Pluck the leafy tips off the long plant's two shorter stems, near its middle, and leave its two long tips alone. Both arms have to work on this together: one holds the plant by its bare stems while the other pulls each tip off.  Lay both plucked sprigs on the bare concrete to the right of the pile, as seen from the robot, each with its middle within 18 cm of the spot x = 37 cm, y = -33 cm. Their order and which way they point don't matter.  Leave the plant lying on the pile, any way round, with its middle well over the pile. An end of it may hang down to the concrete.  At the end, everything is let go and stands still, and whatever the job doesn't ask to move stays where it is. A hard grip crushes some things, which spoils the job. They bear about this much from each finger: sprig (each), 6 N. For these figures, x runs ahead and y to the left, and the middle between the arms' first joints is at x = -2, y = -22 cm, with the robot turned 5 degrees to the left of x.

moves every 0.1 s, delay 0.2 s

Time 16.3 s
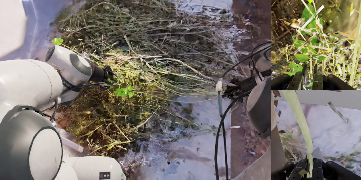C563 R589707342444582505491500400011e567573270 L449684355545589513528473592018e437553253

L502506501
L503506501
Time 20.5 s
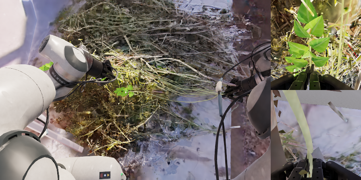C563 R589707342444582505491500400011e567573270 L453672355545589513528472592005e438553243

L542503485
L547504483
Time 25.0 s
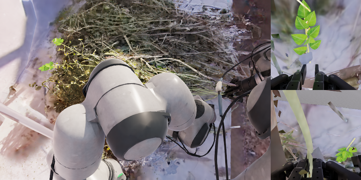C563 R589707342444583505491500400011e567573270 L572712311545588514527471592022e479572278

L480440504
L468443508498499501500
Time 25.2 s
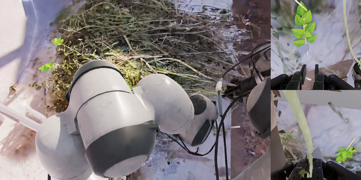C563 R589707342444583505491500400011e567573270 L571700311545588514527471592022e472565270

L461449510496499501500
L451461513495498501500
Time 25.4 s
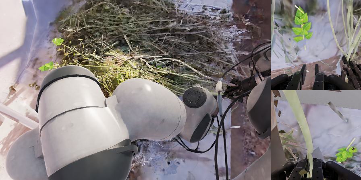C563 R589707342444583505491500400011e567573270 L565687313545588514526472592022e463558261

L445469515494497501500
L439483517493496502500
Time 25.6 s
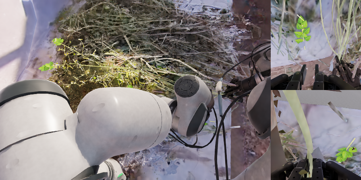C563 R589707342444583505491500400011e567573270 L556678317544589512525475594022e454555252

L438490519492496502500
L438498520492496502500
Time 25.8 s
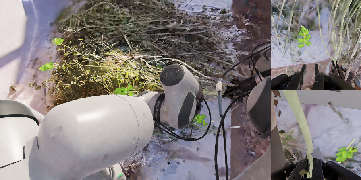C563 R589707342444583505491500400011e567573270 L544673320543590509522480595022e447554245

L438501519492496501500
L437502518492496501500
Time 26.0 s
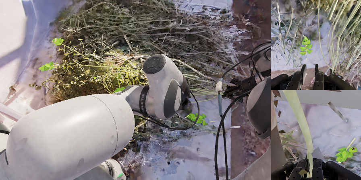C563 R589707342444583505491500400011e567573270 L531673325542591505519486597022e443553241

L436501519492496501500
L437500519492496502500
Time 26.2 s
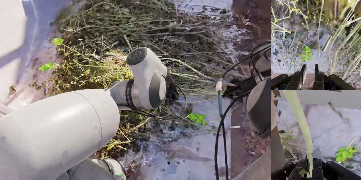C563 R589707342444583505491500400011e567573270 L518673329541591502515491598022e440553240

L438501519492496502500
L443501518493497501500
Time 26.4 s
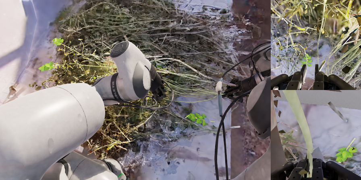C563 R589707342444583505491500400011e567573270 L504674333540591498512497599022e439553240

L448501517494498501500
L458501514495498501500
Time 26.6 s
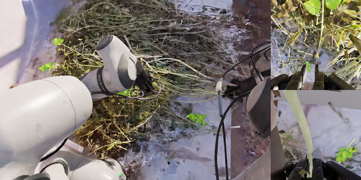C563 R589707342444583505491500400011e567573270 L492674337540592495509502600022e438553241

L465500511496498501500
L475501507
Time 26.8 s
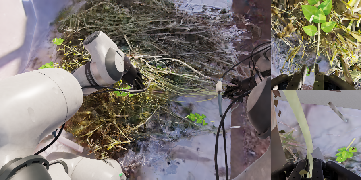C563 R589707342444583505491500400011e567573270 L482674341539592492507506600022e438553243

L480501505
L491500502
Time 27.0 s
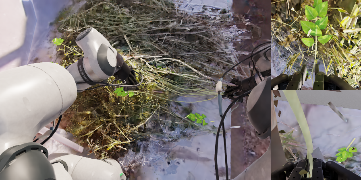C563 R589707342444583505491500400011e567573270 L477674342539592491506507600022e438553245

L497500500
hold
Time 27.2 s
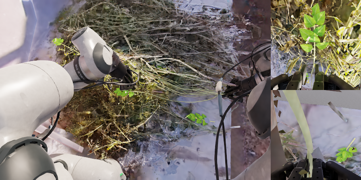C563 R589707342444583505491500400011e567573270 L474674343539592491506507600022e437553246

hold
hold
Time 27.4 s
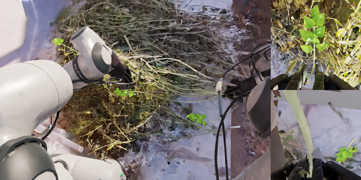C563 R589707342444583505491500400011e567573270 L474674343539592491506507600022e437553246

hold
L503508499
L505517499500501500500
L508528500
L509532501500501500500
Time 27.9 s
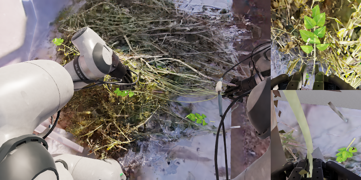C563 R589707342444583505491500400011e567573270 L475677343539592490507508599022e438553248

L507528501
L505522501
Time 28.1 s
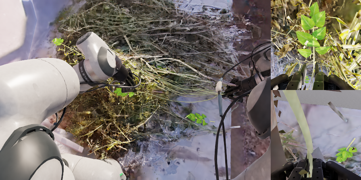C563 R589707342444583505491500400011e567573270 L477684342538592489508508599022e439553253

L502514501
L501511500
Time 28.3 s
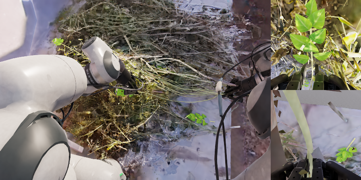C563 R589707342444583505491500400011e567573270 L478689343538592489508508599022e440554257

L501506500
L501502500
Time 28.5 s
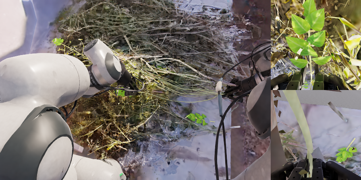C563 R589707342444583505491500400011e567573270 L478691343538592489508508599022e441554258

hold
hold
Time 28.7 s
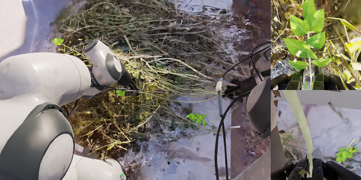C563 R589707342444583505491500400011e567573270 L478691343538592489508508599022e441554259

L501501500500500499483
L502501500500500499483
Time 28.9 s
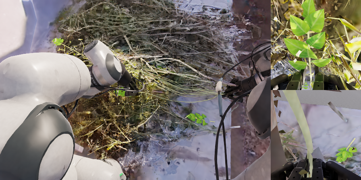C563 R589707342444583505491500400011e567573270 L478691343538592489508508599022e441554259

L501501500500500500486
L499501500
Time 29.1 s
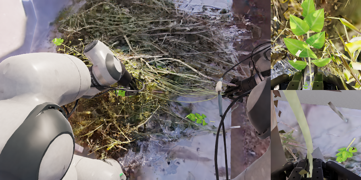C563 R589707342444583505491500400011e567573270 L478691343539591489508508599009e441554259

L495499500
L492499500
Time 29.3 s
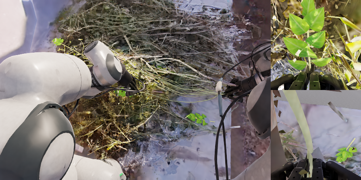C563 R589707342444583505491500400011e567573270 L478692343539592489508508599005e441554259

L486498501
L482498501
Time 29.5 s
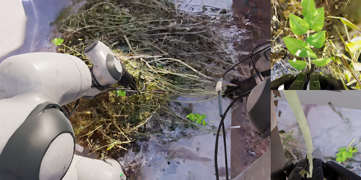C563 R588707342444582505491500400011e567573270 L478691343539592489508508599005e441554259

L478495501
R502500500 L475492501
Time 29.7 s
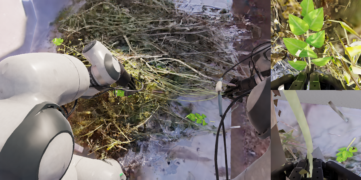C563 R588707342443582505491500400011e567573270 L475691343539591489508508599005e440554259

L480482501
L488473500
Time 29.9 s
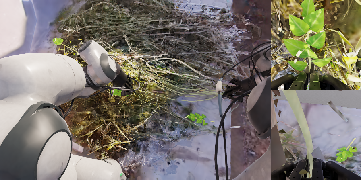C563 R589707342444582506491500400011e567573270 L470690343539592490508508599005e439554257

L496469499
L497472499
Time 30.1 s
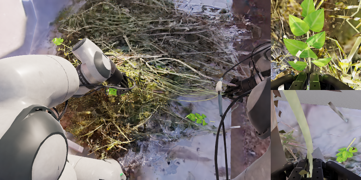C563 R589707342444582506491500400011e567573270 L468685344539592490508508599005e438553253

L498479499
L498480499
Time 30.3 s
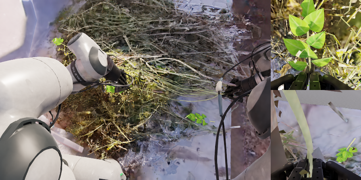C563 R589707342444583505491500400011e567573270 L467679343539592490508508599005e437553249

L499489499
L499496499
